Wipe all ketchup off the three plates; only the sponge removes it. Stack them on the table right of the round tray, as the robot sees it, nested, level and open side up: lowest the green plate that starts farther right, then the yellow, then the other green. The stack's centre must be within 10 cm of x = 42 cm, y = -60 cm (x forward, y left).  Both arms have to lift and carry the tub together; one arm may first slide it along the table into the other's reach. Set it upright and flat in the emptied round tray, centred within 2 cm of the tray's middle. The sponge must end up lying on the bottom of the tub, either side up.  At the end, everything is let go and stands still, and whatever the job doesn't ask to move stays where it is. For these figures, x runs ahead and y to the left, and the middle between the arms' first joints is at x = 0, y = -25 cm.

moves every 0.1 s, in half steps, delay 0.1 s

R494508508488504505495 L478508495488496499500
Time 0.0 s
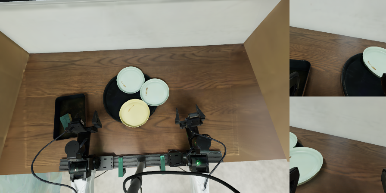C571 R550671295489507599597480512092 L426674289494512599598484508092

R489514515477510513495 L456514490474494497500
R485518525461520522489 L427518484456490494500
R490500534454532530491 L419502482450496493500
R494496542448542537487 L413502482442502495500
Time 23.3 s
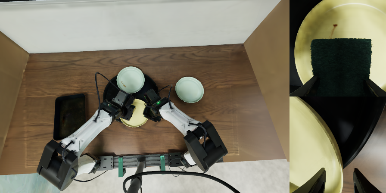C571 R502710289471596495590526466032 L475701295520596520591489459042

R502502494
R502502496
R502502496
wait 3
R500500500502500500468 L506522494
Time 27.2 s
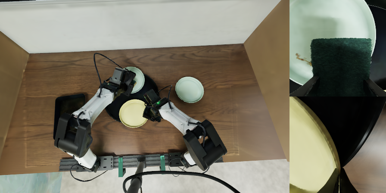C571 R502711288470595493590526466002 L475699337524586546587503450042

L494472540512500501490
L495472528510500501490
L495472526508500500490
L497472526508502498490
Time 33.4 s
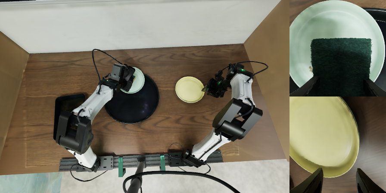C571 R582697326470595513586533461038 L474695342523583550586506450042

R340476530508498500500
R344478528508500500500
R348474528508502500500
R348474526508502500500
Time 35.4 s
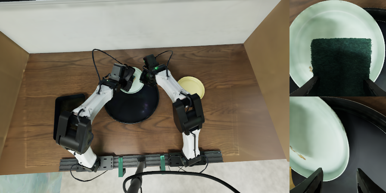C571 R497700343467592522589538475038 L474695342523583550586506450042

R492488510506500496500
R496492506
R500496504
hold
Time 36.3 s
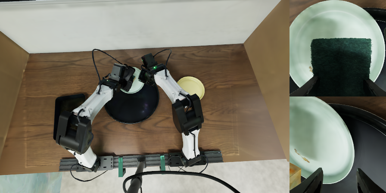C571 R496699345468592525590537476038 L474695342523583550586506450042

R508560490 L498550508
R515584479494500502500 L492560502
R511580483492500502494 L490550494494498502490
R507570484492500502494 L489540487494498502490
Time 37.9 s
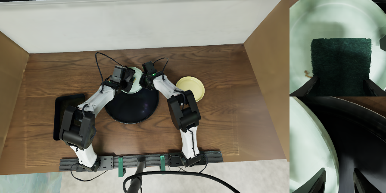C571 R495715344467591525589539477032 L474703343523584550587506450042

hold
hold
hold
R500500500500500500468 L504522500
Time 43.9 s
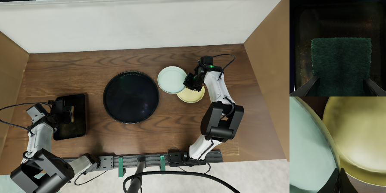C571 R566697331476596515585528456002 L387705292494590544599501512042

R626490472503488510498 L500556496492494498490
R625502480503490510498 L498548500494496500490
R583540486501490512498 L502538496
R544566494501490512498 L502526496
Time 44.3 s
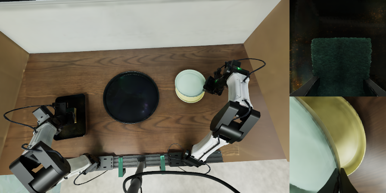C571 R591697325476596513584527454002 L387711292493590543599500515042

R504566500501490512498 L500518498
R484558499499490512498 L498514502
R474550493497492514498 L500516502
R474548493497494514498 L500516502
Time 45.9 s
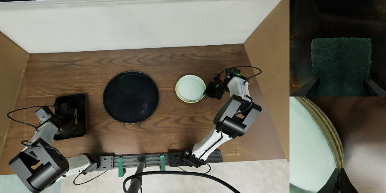C571 R592710325471595513585532458002 L387713291493591540599500516042

hold
hold
R500498500500500500518 L500498500500502500531
R500498500500500500518 L500498500500502500531
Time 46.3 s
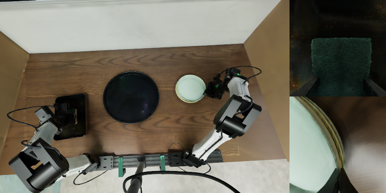C571 R592710325471595513585532458007 L387713291493591540599500516046

R502498500500500500520 L500498502500500500525
R502498500500500498509
R506476498500500498508 L500474502502500498500
R508454496500500498505 L500448500
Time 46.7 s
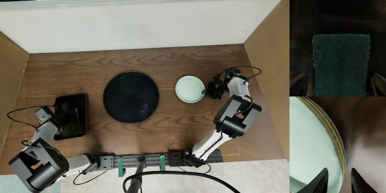C571 R591710324470595512585532458028 L387714291494592539599500516071

R510412499504500496510 L482406503504500494500
R518374507510500493508 L457368514512500497500
R468384504521496487506 L403396513516500497485
R420410502529494483500 L366440501516502497485
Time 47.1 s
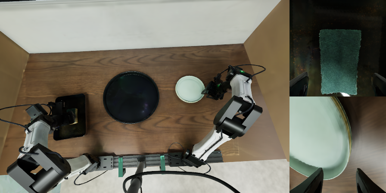C571 R589699322468594508585533458039 L382699290498592538598494518064

R373444486527492485500 L382506492510506493488
R345470478519492489500 L422550490506510490495
R345484472516496491500 L468556498506512492493
R353486473516498491500 L482546507508510498495
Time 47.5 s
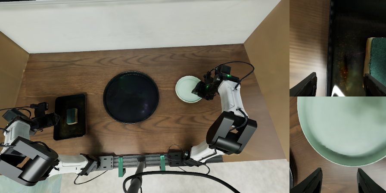C571 R565694319472594519590532472040 L367706287504592539598488519050

R359484473517502489505 L492534508508508500494
R361486475517502489505 L500538500504504498500
R363488475517504487500 L508532492
R367490475517506487500 L510522491500502494500
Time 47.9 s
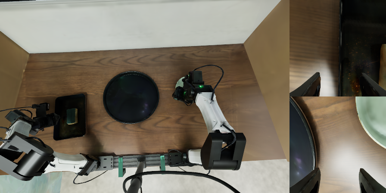C571 R537694314472593525594532485044 L365711289503591542598490516045

R371490477519508487500 L508510492
R373490480521510487500 L506508492
R373488484523512487500 L506508492
R375488486525512487500 L506508492
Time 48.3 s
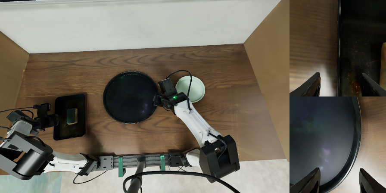C571 R510694308475592531596528495044 L365711289503591542598489515045

R374492492525512487505 L504506494
R370488501527510487505 L504504496
R361476509530510492500
R357472511532508494500
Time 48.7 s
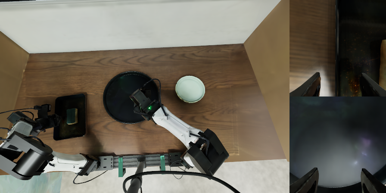C571 R486697302480591536598521502048 L366712288505591542598488515045

R355472509532508496500
R353472509532506496500
R356472505532506496505
R354472503532504496505
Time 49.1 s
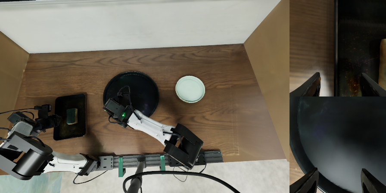C571 R460697299481588544598516510051 L366712288505590542598488515045

R354472501532504496500
R352472500532502496500
R368472503530504498500
R384472504530504500500
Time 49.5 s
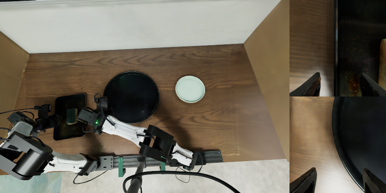C571 R435698295483584551598510517053 L366712288505590542598488515045

R415472510526506503500
R437470511522506505500
R467470514518508505500
R483472515516508505500
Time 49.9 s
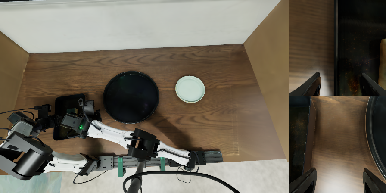C571 R423698295483581556598508519053 L366712288505590542598488515045

R495476512514508503500
R497478510512506503500
R495480510510506503500
R496480508510506505500
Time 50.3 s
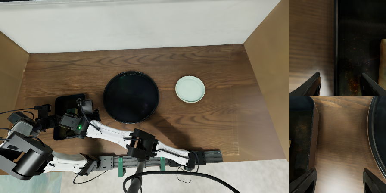C571 R423697296483580558598507518053 L366712288505590542598488515045

R496484508510506505500
R498490504506504502500
R498492504
R498494504
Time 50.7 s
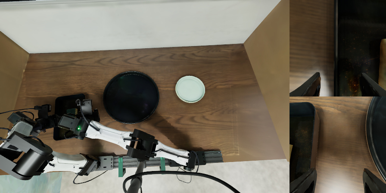C571 R422695296484578561598508517053 L366712288505590542598488515045

hold
hold
hold
L498498500500498500460
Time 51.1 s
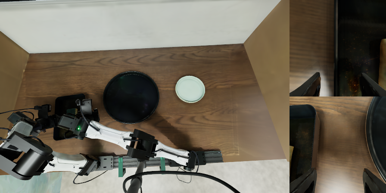C571 R422695296484577561598508516053 L366712288505590542598488515045

L494498500500498500460
L494500500500498500479
L494500500
L492498500
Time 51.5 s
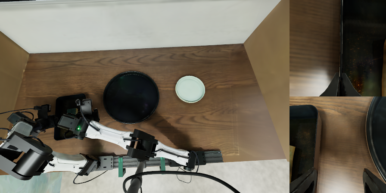C571 R422695296484577561598508516053 L365712288504590542598488515003

L492498500
L512498501
L532498502500502502498
L560500499500500504498
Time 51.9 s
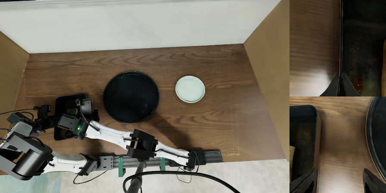C571 R422695296484577561598508516053 L366712288504590543598487517003

L580500498498502506498
R500522500 L576500500496504506498
R500542500 L556500499494504506498
R508570496 L526498497494502508498
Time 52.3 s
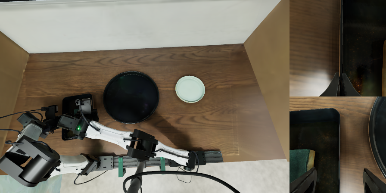C571 R420695297480576562598512516053 L378712288505589545598486517003

R518586495497500490500 L510498497496500508498
R518582495497500490495 L502498496496502508498
R518578495497500490495 L500498496496502508498
R518570495497500490493 L498498498496502508498
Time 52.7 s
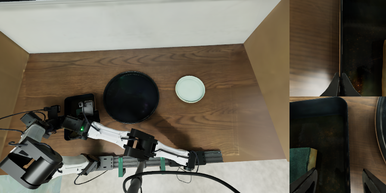C571 R420705297481576562598512516049 L380712288505589545598486517003

R518562495496500492495 L498498498496502508498
R518546495498500492500 L498498498496502508498
R518534495498500492500 L498500498496502506498
R518526495498500492500 L496502496496502506498
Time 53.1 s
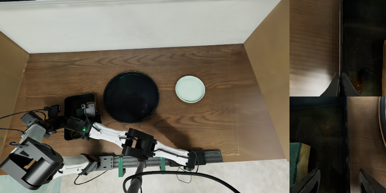C571 R420710297481576562598511516044 L380711288503590544598488517003

R516524495498500492500 L496504496496502504498
R516524495498500492500 L496504496
R516522495498500492500 L496504496
R514518497498500494500 L496504496
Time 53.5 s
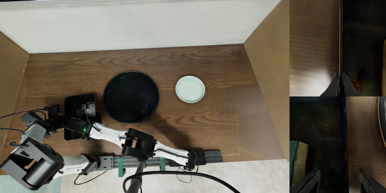C571 R421711297482577562598510516044 L380711288503590544598488517003

R508510498 L496504496
R504504498 L496504496
L496502496
L496502496
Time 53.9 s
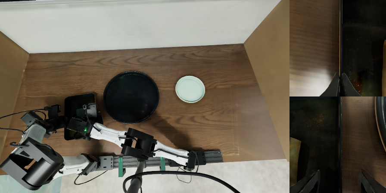C571 R423713296483577561598508516044 L380711288503590544598488517003

L496502496
L496502496
R500498500500500500460 L496502498
R502498500500500500460 L498502498
R502498502500500500480
L500502500
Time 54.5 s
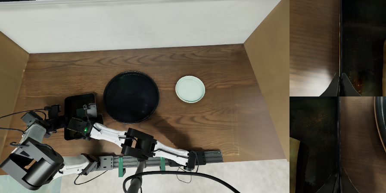C571 R423713296484577561598509515003 L380711288503590544598489517003

hold
R502500502
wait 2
R502476500 L500476500500500498498
R502454500 L500454500500500494498
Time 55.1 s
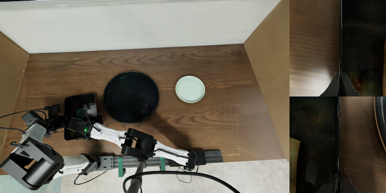C571 R423713296483577561598509515003 L380711288502590543598490517003

R502418500 L500418504
R500386506 L499388512508502498498
R529378529512500503497 L528380537518502501498
R561380553520502503497 L561384563526504501498
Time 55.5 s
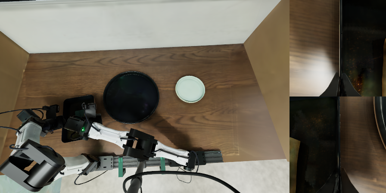C571 R423706293482582554598511515003 L380703284503594533598491518003

R605408569520502497497 L604416581526502497498
R624430580518498495497 L626442588524500493498
R636446581516496491497 L638462583523498489498
R638456575515494489497 L642476573519496487498
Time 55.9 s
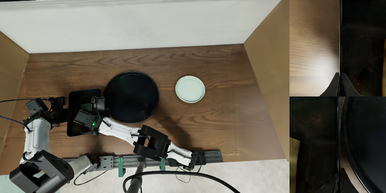C571 R441700302483580557598513511003 L398697295501593536599493513003

R634458573512492491497 L641476569517494489498
R634460573512492493497 L639476569515494489498
R633460571510490493497 L637476567515492489498
R633462571510492493497 L637478565513494489498
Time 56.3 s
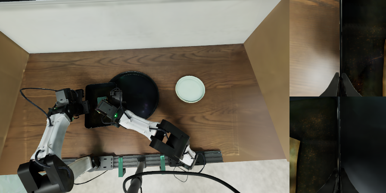C571 R463700311483579559599512511003 L420697304501593538599494513003

R633466571508492492497 L637482569511494489498
R632466573508494494497 L636480575511496489498
R630470573510496495497 L632482575512496491498
R627474571510496497497 L628486573512496491498
